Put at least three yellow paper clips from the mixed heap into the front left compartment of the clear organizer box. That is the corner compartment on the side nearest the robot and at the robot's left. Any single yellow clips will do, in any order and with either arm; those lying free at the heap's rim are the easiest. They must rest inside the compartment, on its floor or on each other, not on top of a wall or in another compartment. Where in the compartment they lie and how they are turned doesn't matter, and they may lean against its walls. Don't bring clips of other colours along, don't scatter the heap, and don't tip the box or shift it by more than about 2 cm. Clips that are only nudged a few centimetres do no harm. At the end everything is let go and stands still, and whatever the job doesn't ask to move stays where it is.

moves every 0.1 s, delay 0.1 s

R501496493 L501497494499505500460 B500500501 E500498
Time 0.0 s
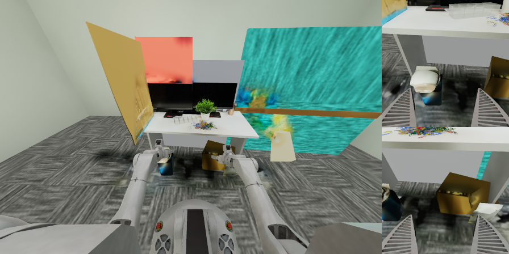C531 R559665408498566575600502502119e552602263 L449656414499562578600499501119e437601266 E500530

R502492485 L502494488497510500460
R504489474 L502492479494515501460
R506488468 L502490475493517502460
R506487466 L499488473492517503460
R505487466 L499486474491516503467
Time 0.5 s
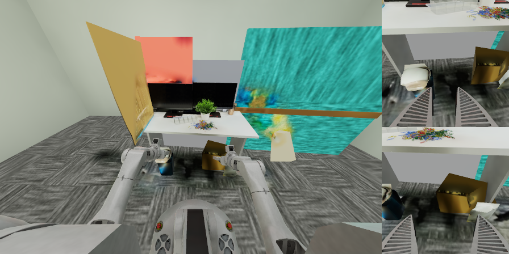C531 R561659399498566575600501502119e553603255 L451652406516568571598499480037e425597266 E500530

R505486466 L499485476491514504484
R505486466 L498484477492512504493
R504486466 L499484477492510504500
R504487465 L499484476491508505500
R504486465 L500483476491507505500
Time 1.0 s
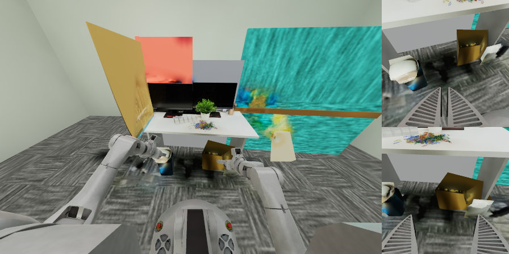C531 R564650384498566575600501501119e555604242 L454646393527579555591498458010e408585272 E500530

R504486466 L492482472489506508500e444417527
R503486466 L488481466487504510500e451411531
R503486466 L484478463486502511500e461410533
R503486466 L482475461485500511500e471413534
R503486466 L480471462485498512500e480420534
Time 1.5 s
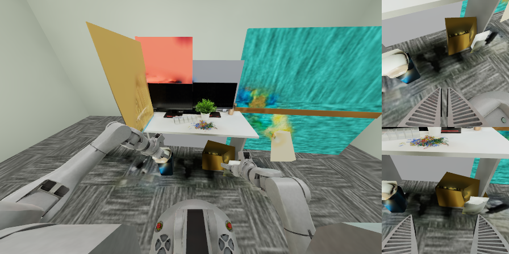C531 R567641369498566575600501501119e556602230 L459643383527586542587497450010e394565281 E500530

R503486466 L479469463485496512500e489429533
R504486466 L480467465485495512500e496435532
R503485466 L483466468485494511500e501439531
R503485466 L486466472486493510500e503429531
R503486466 L488465478488493510500e507419530
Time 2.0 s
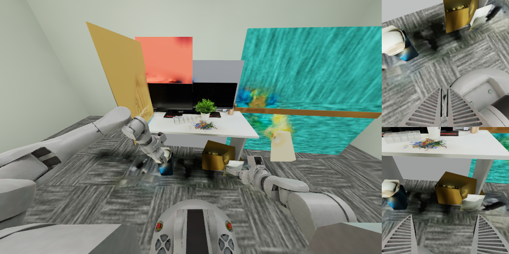C531 R570633353498566575600501501119e557599217 L459638365516596522587496452010e391542293 E500530

R502487468 L489462489492492509500e510420525
R500493478 L493466501497494506500e509441515
R500494482 L497468506499496504500e510453511
R500493483 L501476501498497503500
R500493483 L503482500497498502500
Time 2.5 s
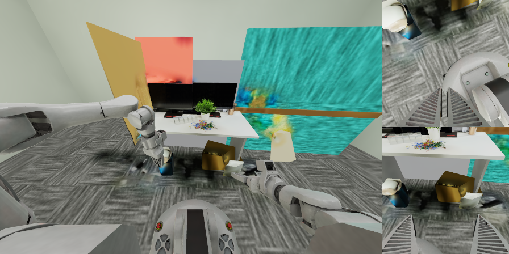C531 R572627342498566575600501501119e558594207 L456629355504600507591499459010e396517303 E500530

R500495485 L503486500498498502500
R499496490 L502491500
R499497492 L502491501500500501500
R499497493 L502495497498500501500e508484504
R499497494 L502495498e509482504
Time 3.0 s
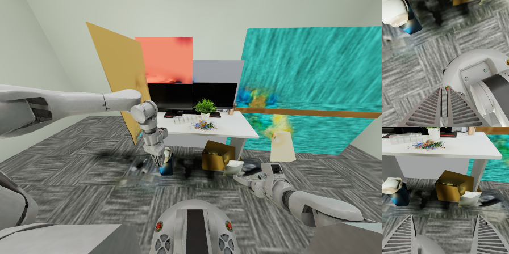C531 R572624336498566575600501501119e557591202 L456626352501600502592500460010e399509305 E500530

R498497495 L504492502500499500500
R499497495 L503493501499499500500
R499498494 L502496498
R499498495 L500497498498500501500e510483503
R498498496 L500498497e512480503
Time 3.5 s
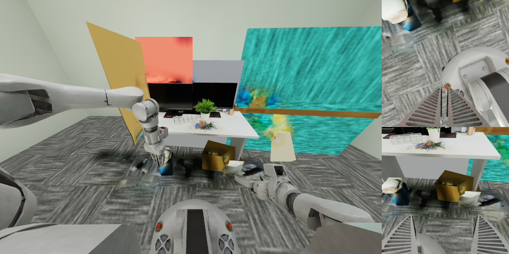C531 R573623334498566575600501501119e557589199 L457624351500600499592499461010e402504307 E500530

R498499498 L503492507
R498500499e505499498 L501495507
R498500499e505500499 L500499503
L499500502
L499500502
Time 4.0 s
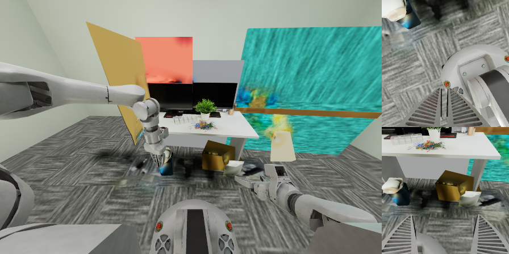C531 R572623333498566575600502502119e558589198 L457623350500600498592499461010e405499308 E500530

hold
hold
hold
hold
hold
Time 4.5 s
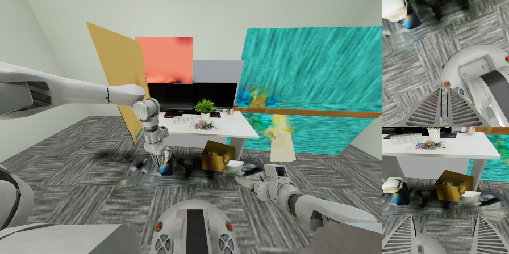C531 R573623333498566575600501501119e558588198 L457623351500600499592500461010e405499308 E500530

B505499500
B510498500
B514496500
B518495500
B520494500
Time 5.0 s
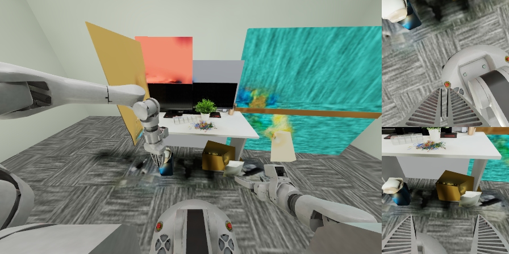C531 R572623334498566575600502502119e558588199 L457623351500600499592500461010e405499308 E500530

B521494500
B521494500
B521493500
B521493500
B521493500
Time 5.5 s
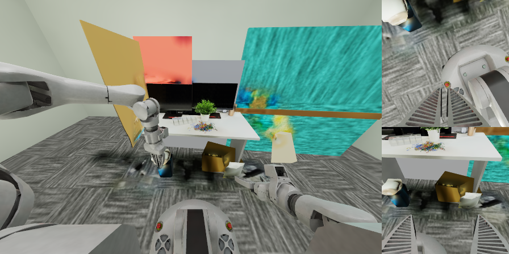C531 R573623334497566575600502502119e560588199 L458623351500600499592500462010e406499308 E500530

B521493500
B521493500
B521494500
B521494500
B521494500
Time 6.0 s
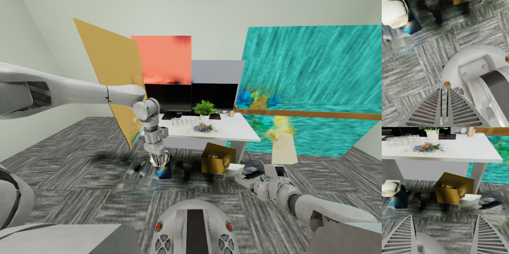C531 R572624333497566575600502502119e558590198 L456624350500600499592500461010e404500307 E500530

B521493500
B521493500
B521493500
B521493500
B521493500
